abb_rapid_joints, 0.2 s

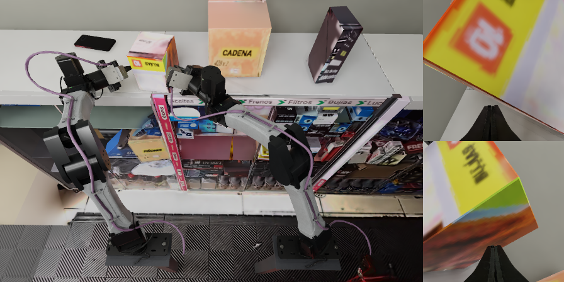R joints 40 130 110 22 -3 -57, 516 165 108, 73 69 4, 35 -42 84, 0. L joints 23 114 96 -4 67 70, 529 341 92, 70 -70 -15, -54 -38 -75, 0. Camera -116 37 643, 54 1 -84, 2 -100 0
T_ROB_R: MoveAbsJ [39.6,130.0,110.1,21.9,-3.5,-57.0], vmax, fine, tool0;
T_ROB_R: g_MoveTo 0.0;
T_ROB_L: MoveAbsJ [23.2,114.4,96.1,-3.7,67.2,69.7], vmax, fine, tool0;
T_ROB_L: g_MoveTo 0.0;

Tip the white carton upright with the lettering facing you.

T_ROB_R: MoveAbsJ [39.0,134.0,112.8,21.1,-0.5,-59.6], vmax, fine, tool0;
T_ROB_R: g_MoveTo 0.3;
T_ROB_L: MoveAbsJ [23.9,117.5,98.3,-7.2,62.4,72.3], vmax, fine, tool0;
